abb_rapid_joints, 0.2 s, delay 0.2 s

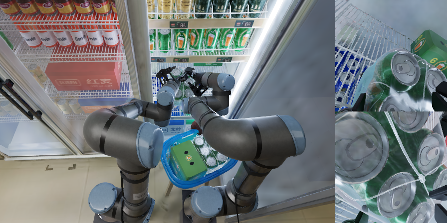R joints -82 -103 -118 -2 110 -131, 646 -156 133, 63 45 -63, 25 66 71, 88. L joints -105 -108 -118 13 92 -39, 630 -81 136, 82 -18 -54, 15 -84 52, 88. Camera -135 -36 984, 54 0 -84, 3 -100 2
T_ROB_R: MoveAbsJ [-81.9,-103.2,-117.5,-1.8,110.4,-131.4], vmax, fine, tool0;
T_ROB_R: g_MoveTo 87.6;
T_ROB_L: MoveAbsJ [-104.5,-107.6,-117.9,12.7,91.8,-39.4], vmax, fine, tool0;
T_ROB_L: g_MoveTo 87.6;

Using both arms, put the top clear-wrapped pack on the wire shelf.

T_ROB_R: MoveAbsJ [-82.3,-106.7,-114.1,-0.2,112.6,-131.7], vmax, fine, tool0;
T_ROB_L: MoveAbsJ [-104.6,-110.7,-115.0,14.7,92.4,-38.9], vmax, fine, tool0;
T_ROB_L: g_MoveTo 87.0;
